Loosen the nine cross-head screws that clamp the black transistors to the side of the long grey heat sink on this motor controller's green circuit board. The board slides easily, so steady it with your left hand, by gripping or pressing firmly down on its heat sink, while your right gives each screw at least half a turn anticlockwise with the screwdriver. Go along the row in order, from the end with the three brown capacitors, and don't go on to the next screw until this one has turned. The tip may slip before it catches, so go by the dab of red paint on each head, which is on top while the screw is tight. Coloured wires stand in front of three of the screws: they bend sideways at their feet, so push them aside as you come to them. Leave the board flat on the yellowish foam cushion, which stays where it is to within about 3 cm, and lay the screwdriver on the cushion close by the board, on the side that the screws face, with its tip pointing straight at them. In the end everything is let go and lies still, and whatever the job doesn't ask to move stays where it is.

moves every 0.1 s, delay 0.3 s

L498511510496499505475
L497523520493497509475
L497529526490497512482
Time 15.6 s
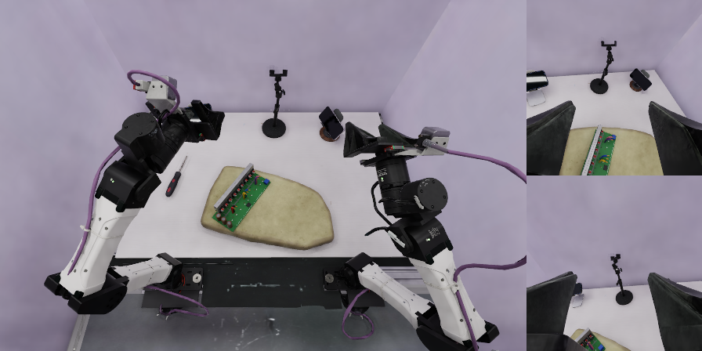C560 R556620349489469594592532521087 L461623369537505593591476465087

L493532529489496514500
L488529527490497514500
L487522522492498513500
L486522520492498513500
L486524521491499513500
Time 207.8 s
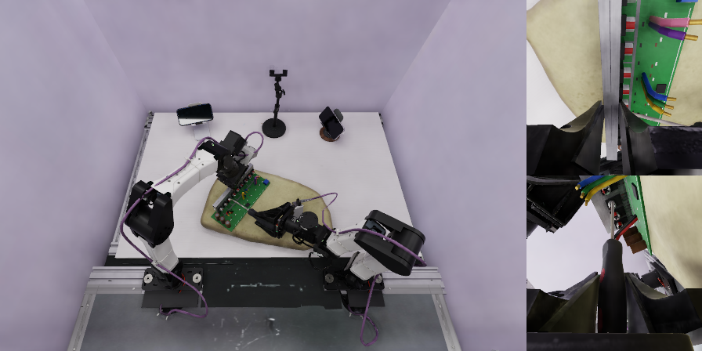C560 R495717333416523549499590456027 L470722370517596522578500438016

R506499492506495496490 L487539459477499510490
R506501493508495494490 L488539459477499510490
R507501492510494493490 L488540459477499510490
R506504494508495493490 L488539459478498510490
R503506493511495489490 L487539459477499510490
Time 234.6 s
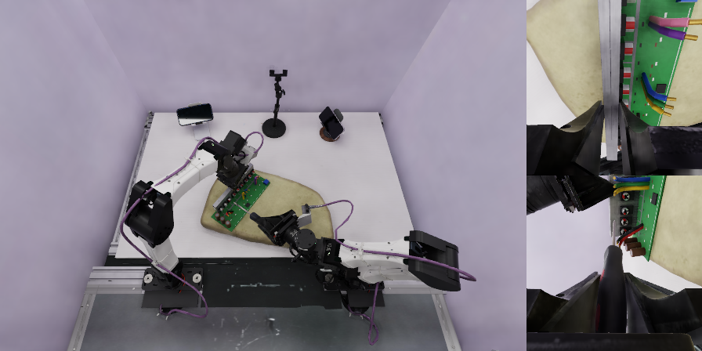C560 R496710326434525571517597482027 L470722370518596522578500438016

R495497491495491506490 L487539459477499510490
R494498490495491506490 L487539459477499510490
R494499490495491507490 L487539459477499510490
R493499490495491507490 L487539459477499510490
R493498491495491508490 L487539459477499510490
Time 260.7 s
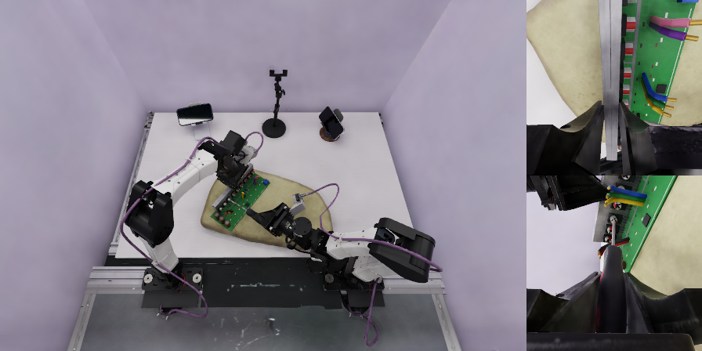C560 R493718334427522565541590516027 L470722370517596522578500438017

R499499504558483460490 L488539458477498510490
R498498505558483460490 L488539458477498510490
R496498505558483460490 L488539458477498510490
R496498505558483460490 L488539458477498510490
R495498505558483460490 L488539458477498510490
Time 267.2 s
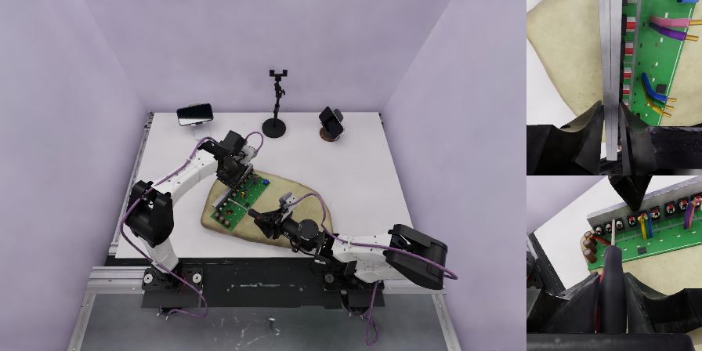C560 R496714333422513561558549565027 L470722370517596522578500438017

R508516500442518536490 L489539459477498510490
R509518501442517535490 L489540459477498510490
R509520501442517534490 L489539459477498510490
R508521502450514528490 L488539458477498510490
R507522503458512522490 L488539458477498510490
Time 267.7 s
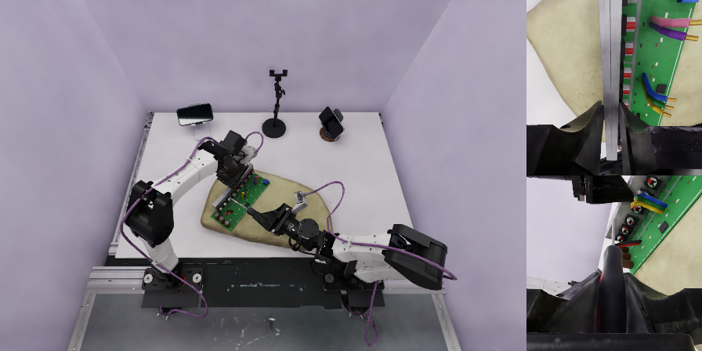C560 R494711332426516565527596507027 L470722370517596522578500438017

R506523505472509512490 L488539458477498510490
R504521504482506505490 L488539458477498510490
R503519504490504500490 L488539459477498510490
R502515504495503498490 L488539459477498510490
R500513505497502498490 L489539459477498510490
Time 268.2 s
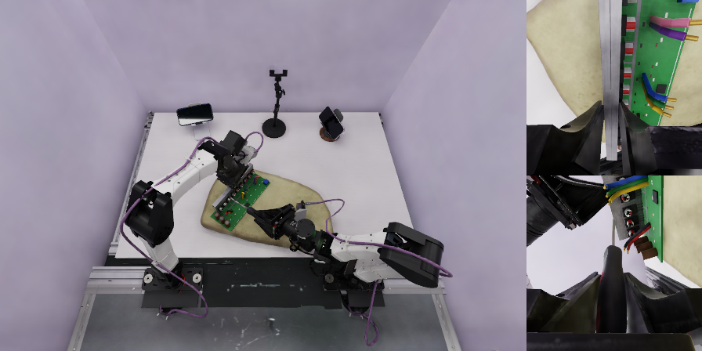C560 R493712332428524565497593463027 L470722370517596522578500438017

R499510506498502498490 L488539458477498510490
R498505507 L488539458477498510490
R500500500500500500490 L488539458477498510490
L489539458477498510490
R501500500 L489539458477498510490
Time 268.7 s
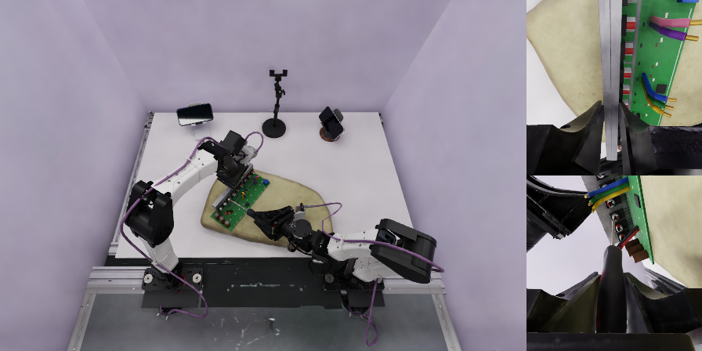C560 R493716333429527565498591459027 L470722370517596522578500438017

L488539458477498510490
R503498499499500499490 L488539458477498510490
R505497497 L489539459477498510490
R500500500500500500490 L489539459477498510490
R500500500 L489539458477498510490
R500505501 L488539458477498510490
R500503500 L488539458477498510490
L488539458477498510490
R502500499499500498490 L488539458477498510490
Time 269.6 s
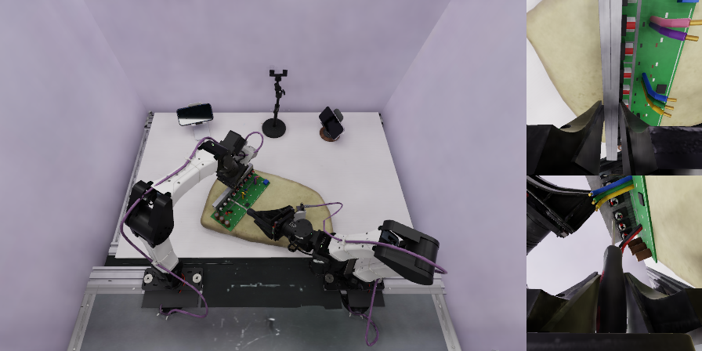C560 R493715332429527565497591459027 L470722370517596522578500438017

R504498497498500497490 L489539458477498510490
R505497497498500497490 L489539459477498510490
R506499497500500496490 L489539459477498510490
R506505498501500494490 L488539458477498510490
R508509498506499490490 L488539458477498510490
R511508497511498487490 L488539458477498510490
R510506498510498489490 L489539458477498510490
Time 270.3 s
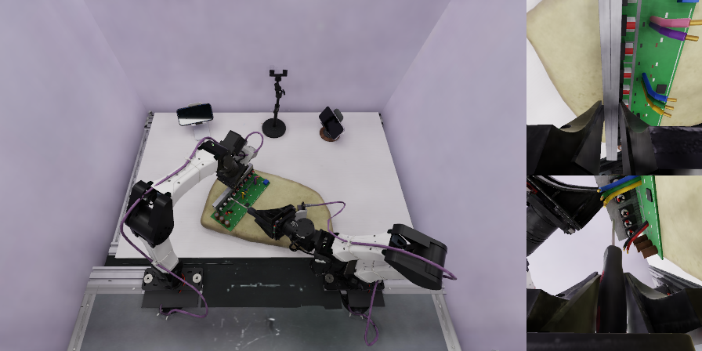C560 R494712332428526565496591459027 L470722370517596522578500438017

R509511498510498488490 L488539458477498510490
R508520499510498486490 L488539458477498510490
R508525499511498485490 L489539458477498510490
R508526499511498485490 L489539459477498510490
R508523499522495478490 L489540459477498510490
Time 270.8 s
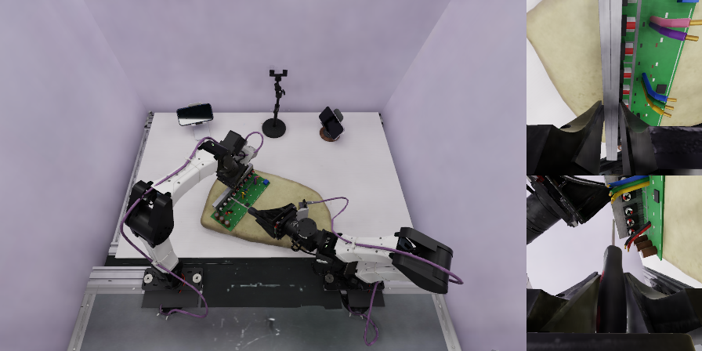C560 R495710331428524565504595469027 L470722370517596522578500438017

R508518500534491471490 L488539458477498510490
R508513500544488465490 L488539458477498510490
R508514500549487461490 L488539458477498510490
R509515500551486459490 L489539459477498510490
R508514500552485458490 L489539459477498510490
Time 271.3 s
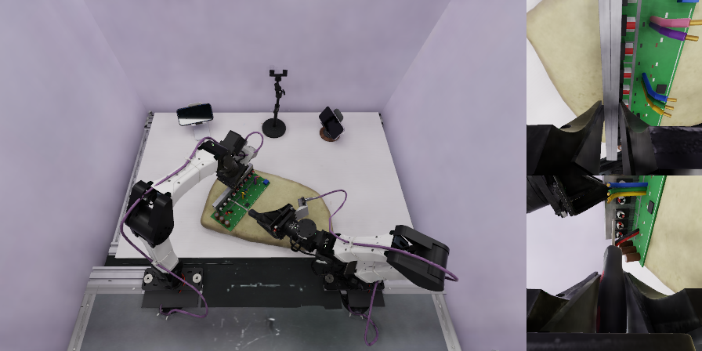C560 R495714331428522565526597496027 L470722370517596522578500438017

R507513499545487463490 L489539458477498510490
R505512498537489469490 L488539458477498510490
R504509499511497489490 L488539458477498510490
R503508497488503506490 L488539458477498510490
R502507496470508520490 L488539458477498510490
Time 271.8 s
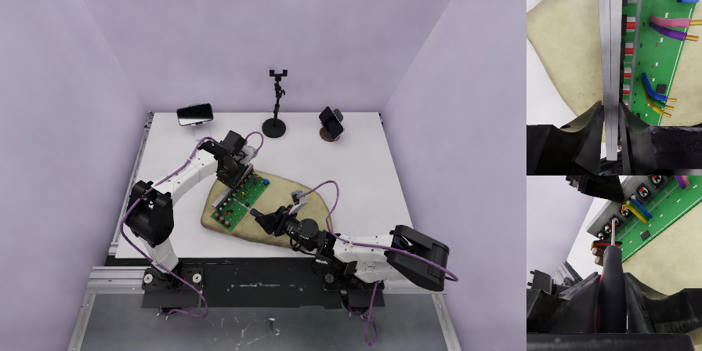C560 R497716333426517566558566548027 L470722370517596522578500438017

R502508496459511528490 L488539458477498510490
R503509497453513531490 L489539459477498510490
R505512497450515532490 L489539459477498510490
R506515499448516532490 L489539458477498510490
R507516500447517532490 L488539458477498510490
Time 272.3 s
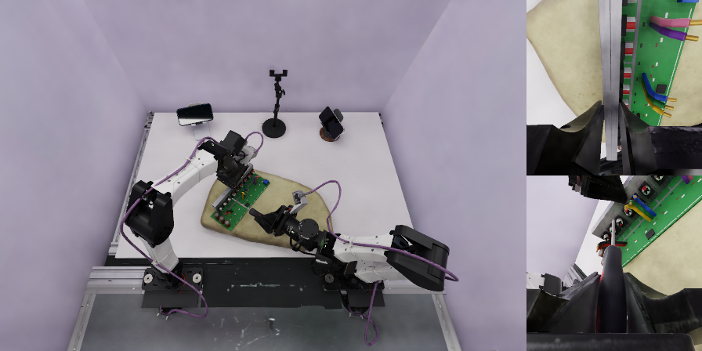C560 R496714332426517565543586526027 L470722370517596522578500438017

R507517502454515527490 L488539458477498510490
R506519504461513521490 L488539458477498510490
R505520505473509512490 L488539458477498510490
R504520505483506505490 L489539458477498510490
R502517504491504501490 L489539459477498510490
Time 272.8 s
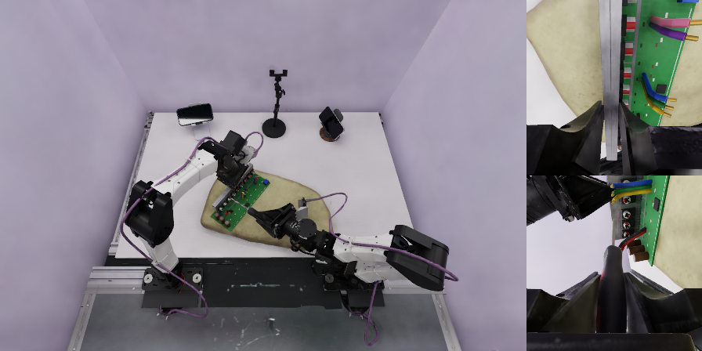C560 R494712332428523565504596471027 L470722370517596522578500438017

R500514504495502499490 L489539459477498510490
R499510504497501499490 L488539458477498510490
R497505505 L488540458477498510490
R496502506 L488539458477498510490
R495501506 L489539459477498510490
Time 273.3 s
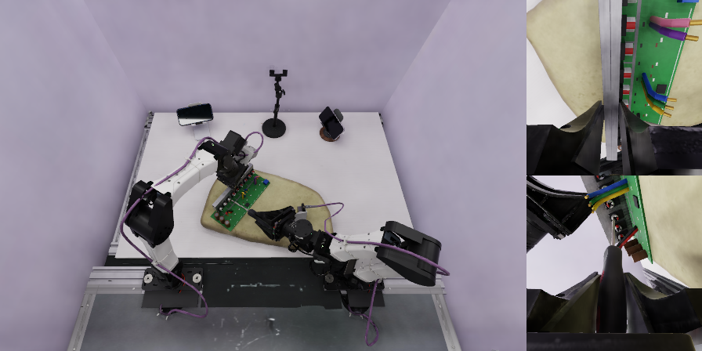C560 R494716332430530565499591458027 L470722370517596522578500438017

R496502506 L489539459477498510490
R500500500 L488539458477498510490
L488539458477498510490
R501500500 L488539458477498510490
R502500500 L489539458477498510490
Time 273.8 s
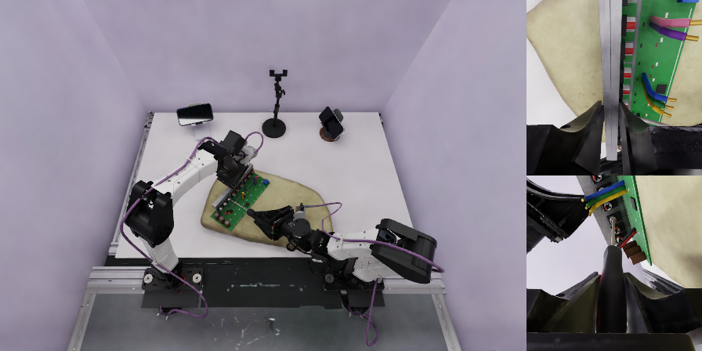C560 R493717333429530564499590457027 L469722370517596522578501438017

R503500500 L489539458477498510490
R504500500 L489539458477498510490
R506499499 L489539458477498510490
R509499498500500500490 L489539458477498510490
R509501498 L489539458477498510490
R510504498501500497490 L489539458477498510490
R511510496502500494490 L489539458477498510490
R513512495506499490490 L489539458477498510490
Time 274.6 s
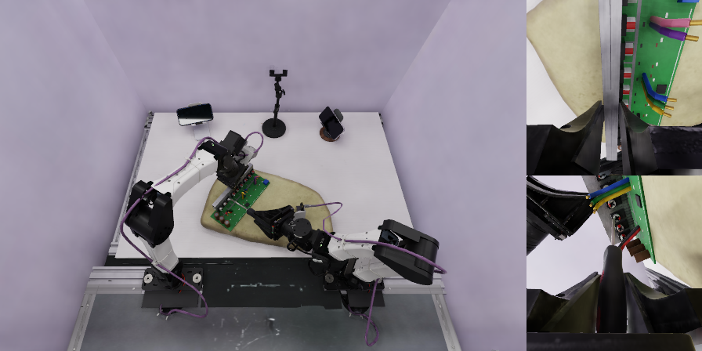C560 R493714333429527565496591458027 L469722370517596522578501438017

R516514495510498486490 L488539458477498510490
R515516495509498486490 L489539458477498510490
R512518496512497483490 L489539458477498510490
R509519497515497481490 L489539458477498510490
R509520497527494472490 L489539458477498510490
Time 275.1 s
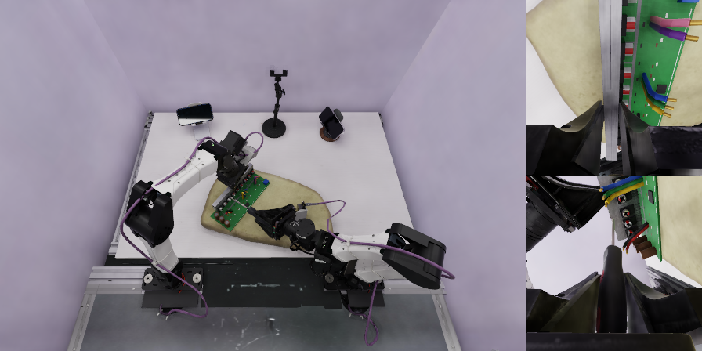C560 R494711332428524565499594465027 L469722370517596522578501438017

R509519498537491466490 L488539458477498510490
R509517500545489461490 L488539458477498510490
R509513501549487459490 L488539458477498510490
R508511500552486458490 L489539458477498510490
R508508500553485458490 L489539458477498510490
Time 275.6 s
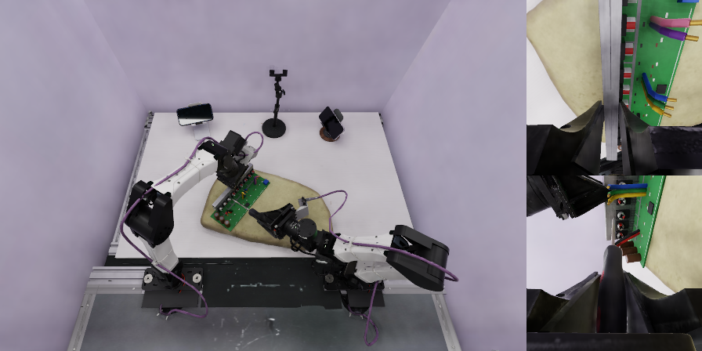C560 R495714331428523565526596495027 L469722370517596522578501438017

R506504500546487465490 L489539458477498510490
R503502499539488471490 L489539458477498510490
R501500497508497494490 L489540458477498510490
R500500497481505516490 L489540458477498510490
R500500497458512533490 L489539458477498509490
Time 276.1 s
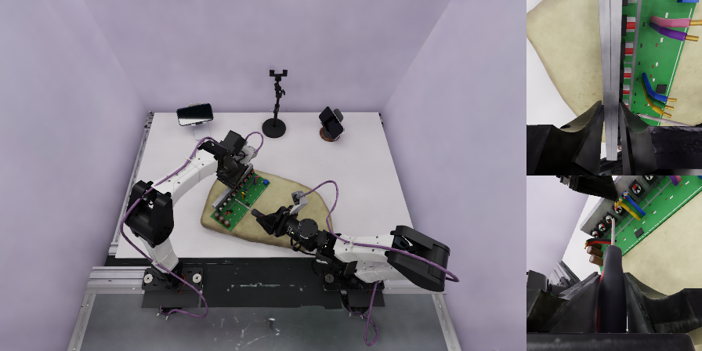C560 R498718333427520566560566546027 L469722370517596522578501438017

R501501497445516542490 L489539458477498509490
R502504497438518546490 L489539458477498510490
R505508499434520547490 L489540458477498510490
R506514501443517537490 L489540458476498510490
R506518504454514526490 L489539458477498510490
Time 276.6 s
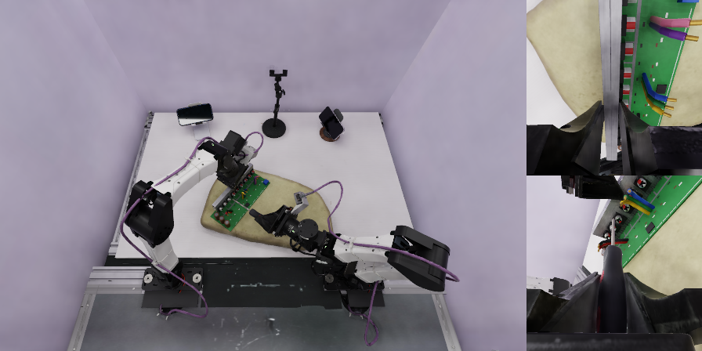C560 R495713331427519565535593513027 L469722370517596522578501438017

R505521505469510514490 L489540458477498510490
R504520505481507505490 L488539458477498510490
R502518505489504501490 L489539458477498510490
R501514505494503499490 L489539458477498510490
R499512506497502498490 L489539458477498510490
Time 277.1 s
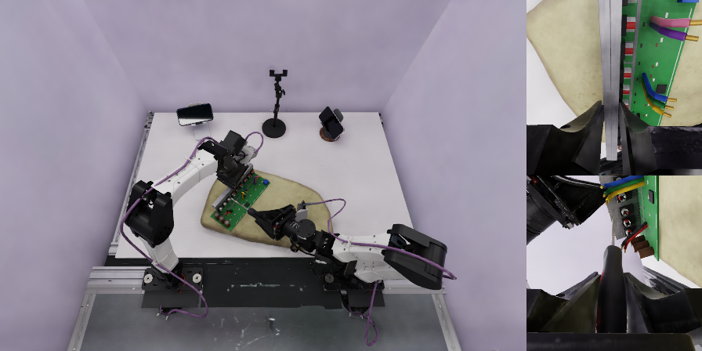C560 R494713332428525565498592462027 L469722370517596522578501438017

R498506506 L489539458477498510490
R497503507 L489539458477498510490
R496501507 L489539458477498510490
R496502506 L489539458477498510490
R495503506 L489539458477498510490
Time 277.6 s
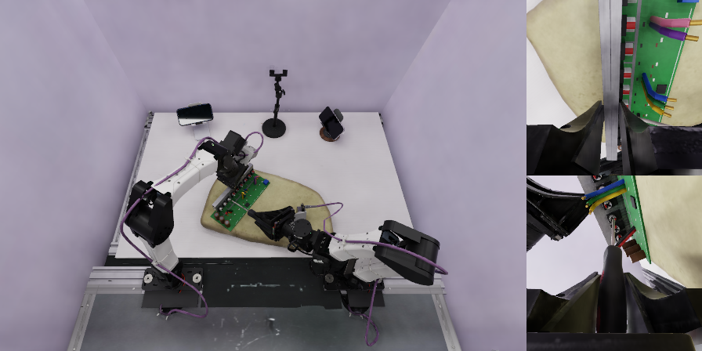C560 R493716333430529565499591457027 L469722370517596522578501438017

R500500500 L489539458477498509490
R500500500 L489539458477498509490
R502500500 L490539458477498509490
R502500501 L490540458476498509490
R505499501500500500490 L489540458476498509490
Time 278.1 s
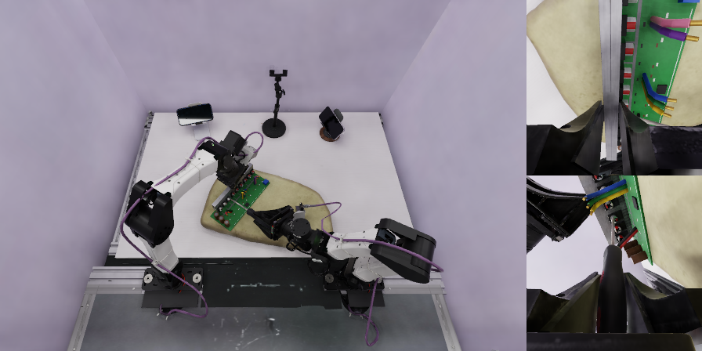C560 R493716333429529564498590457027 L469722371516596522578501438017

R508498499499499499490 L490539458476498509490
R507498499 L490539457477498509490
R508501498501499498490 L489539457476498509490
R508507497502499495490 L489539457476498509490
R510511496506498490490 L490540458476498509490
R513510495510497486490 L490539458476498509490
R513511495509498487490 L489539457476498509490
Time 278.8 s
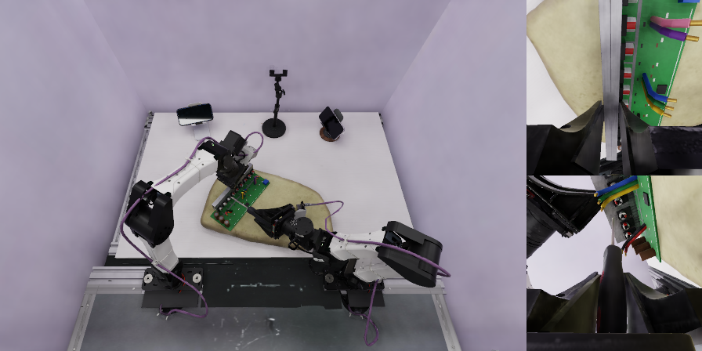C560 R493713333428526564496591459027 L469722371517596522578501438017

R510515494512497485490 L489539457476498509490
R508522494515496481490 L489539457476498509490
R508524495526493472490 L489539457477498509490
R509522497536490465490 L489539457476498509490
R508520498544488461490 L489539457476498509490
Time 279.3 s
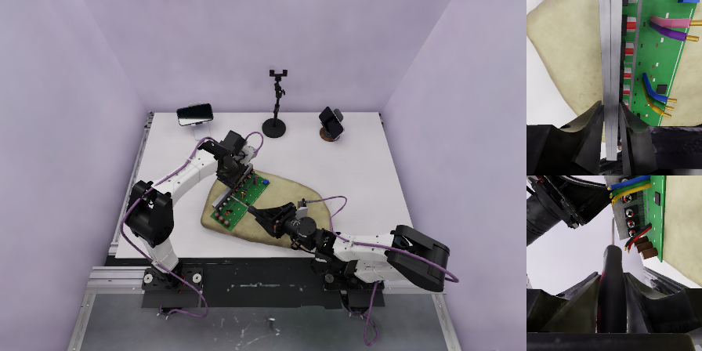C560 R494711332428523565504595470027 L469722371517596522578501438017

R508516499549487459490 L490540458476498509490
R507512499552485459490 L489539457476498509490
R507510499553485458490 L489539457477498509490
R505507498546486464490 L489539457477498509490
R503505497538488470490 L490539458477498509490
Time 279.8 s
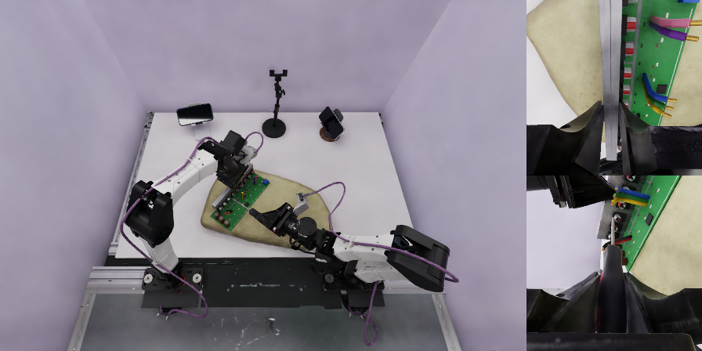C560 R496716333428522565543589517027 L469722371517596522578501438017

R502502498508498494490 L490540458476498509490
R501500498480506515490 L490540458476498509490
R500498498458513533490 L489539458476498509490
R501499499445518542490 L489539457476498509490
R502502499439520546490 L489539457476498509490
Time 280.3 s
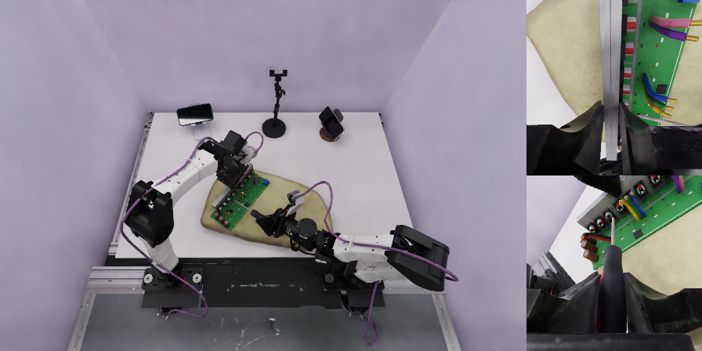C560 R497718333426521564559566546027 L469722371517596522578501438017

R505506500435521547490 L489539457476498509490
R506512503444518537490 L489539457476498509490
R507517505454515527490 L489539457476498509490
R505519505470510514490 L489539457476498509490
R504519505481507506490 L489539458476498509490
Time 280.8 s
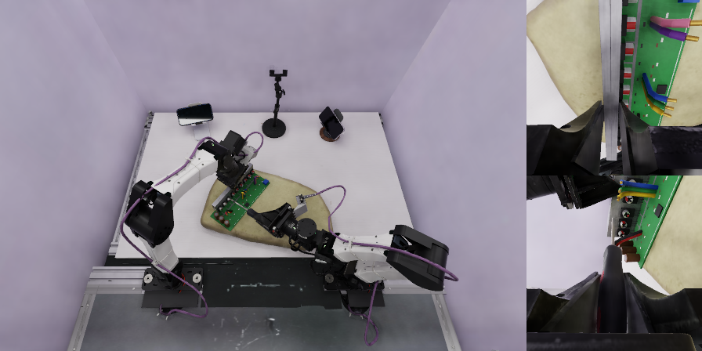C560 R494712331427522564513597482027 L469722371517596522578501438017

R503517505489504501490 L489539457476498509490
R502515506494503499490 L489539457476498509490
R500512506496502498490 L489539457476498509490
R498509506498501498490 L489539457476498509490
R496504506 L489539457476498509490
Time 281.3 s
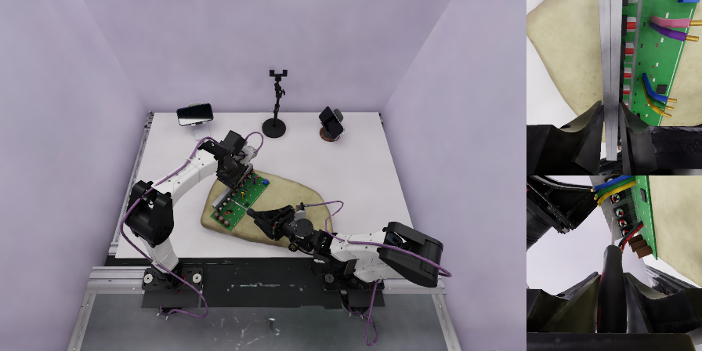C560 R493714332428527564498591458027 L469722371517596522578501438017

R496503506 L489539457476498509490
R496503505 L489539457477498509490
R500500500 L489539457477498509490
L490539458477498509490
R501500500 L490540458476498509490
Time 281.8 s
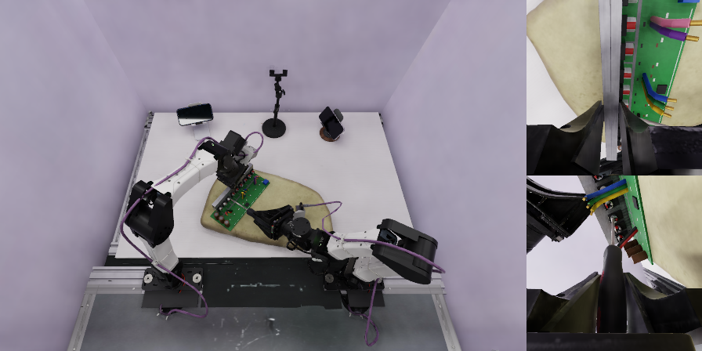C560 R493716333429529564499590457027 L469722371517596522578501437017

R502500500 L490540458476498509490
R502500500 L490540458476498509490
R506500500500500500490 L489539457476498509490
R508499499 L489539457476498509490
R508499499 L490539457476498509490
R509502497501499498490 L490539457476498509490
R510508497502499495490 L489539457476498509490
R513511496506498490490 L489539457476498509490
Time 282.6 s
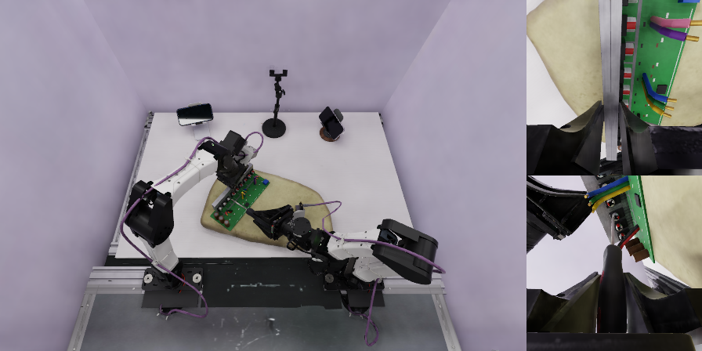C560 R493714333428527564497591458027 L469722371516596522578501437017

R515513494510497486490 L489539457476498509490
R514516493515495482490 L489539457476498509490
R511520493518494479490 L489539457476498509490
R508523494527492471490 L489539457476498509490
R508523495536489465490 L489539457476498509490
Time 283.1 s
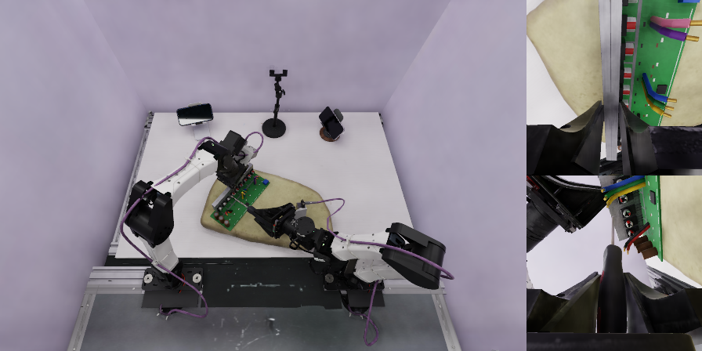C560 R494710333427523564500594466027 L469722371516596522578501437017

R508521496544487460490 L489539457476498509490
R508517498549486458490 L490539457476498509490
R507513498551485458490 L490539457476498509490
R507508499553484458490 L489539457476498509490
R504504499546486465490 L489539457476498509490
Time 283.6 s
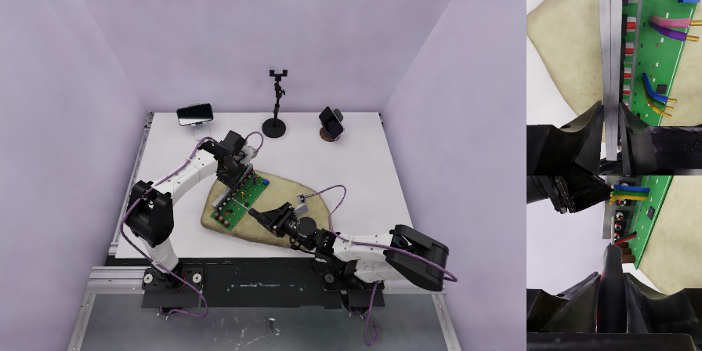C560 R495715332427524565535594505027 L469722371516596522578501437017

R502500498539487471490 L489539457476498509490
R500499498508497495490 L489539457476498509490
R499497499481506516490 L489539457476498509490
R499496498459513533490 L489539457476498509490
R500497499446517543490 L489539457476498509490
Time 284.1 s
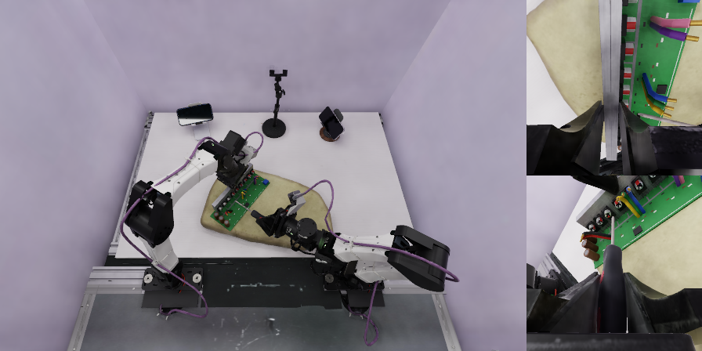C560 R498719333426522564561562549026 L469722371516596522578501437017

R501499499439519547490 L489539457476498509490
R503504500435521548490 L489539457476498509490
R504509501444517538490 L489539457476498509490
R504511503454514529490 L489539457476498509490
R504513504470510517490 L489539457476498509490
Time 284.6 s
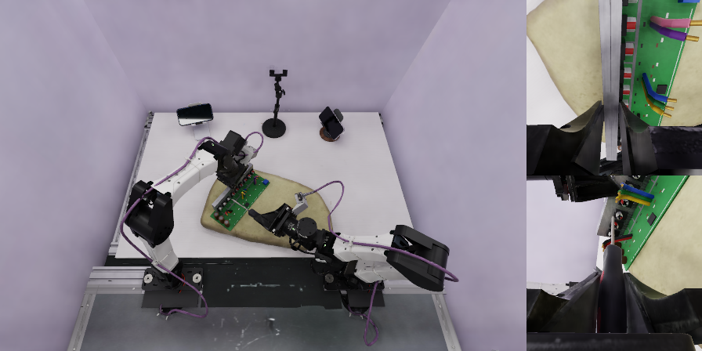C560 R495714331427523564526596496027 L469722371517596522578501437017

R503515503482506508490 L489539457476498509490
R501516504490503502490 L489539457476498509490
R500513504494502500490 L489539457476498509490
R499509504497501499490 L489539457476498509490
R497505505 L489539457476498509490
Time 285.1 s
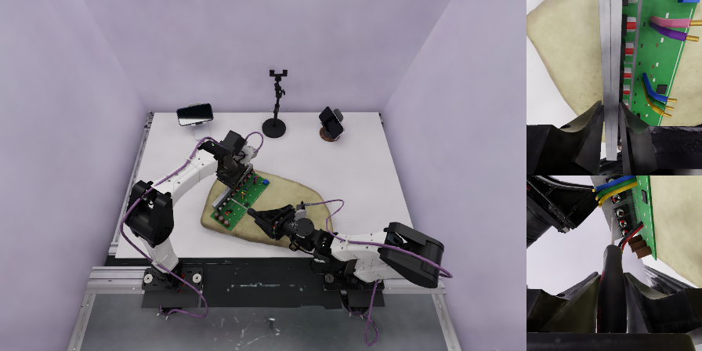C560 R494714332428528563499591459026 L469722371517596522578501437017

R496502505 L489539457476498509490
R495502506 L489539457476498509490
R496503505 L489539457476498509490
R500500500 L490539457476498509490
L490539457476498509490
